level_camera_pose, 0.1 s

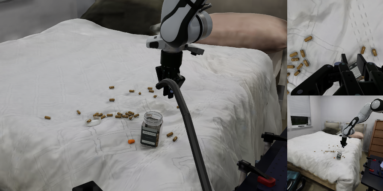R 89 538 1289, -5 100 6, 59 8 -80, 24. Camera 687, 0 39 92, 100 0 0
R522635572495600506559508420024

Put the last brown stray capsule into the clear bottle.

R525640582497600503568504427024
